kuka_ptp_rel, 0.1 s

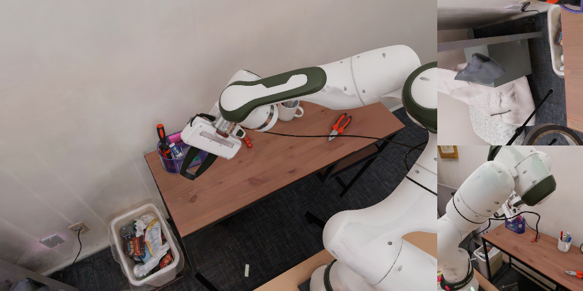R joints -65 45 75 -131 7 136 50, 459 228 198, -22 76 -61, -19 -65 -74, 50. Camera 41 357 1031, 47 -25 -85, -47 -88 0

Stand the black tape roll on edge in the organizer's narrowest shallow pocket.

PTP_REL {A1 -0.01, A2 1.20, A3 -1.23, A4 1.22, A5 1.80, A6 -0.92, A7 0.66}
GRIP(10.0)
